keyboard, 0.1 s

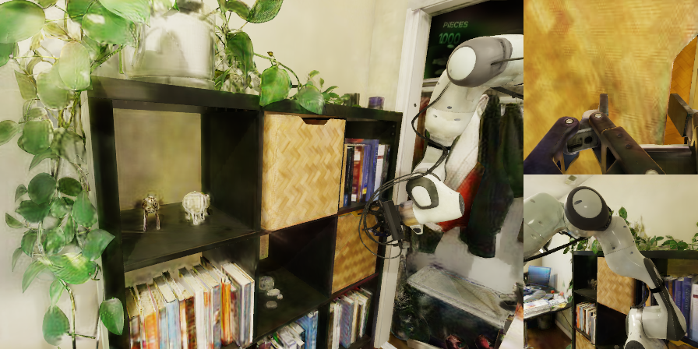R 422 366 1002, -60 44 67, -25 -90 36, 59. Camera 646, 1 18 98, 100 -3 0

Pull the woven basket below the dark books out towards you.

> f4 k1 l1 x1
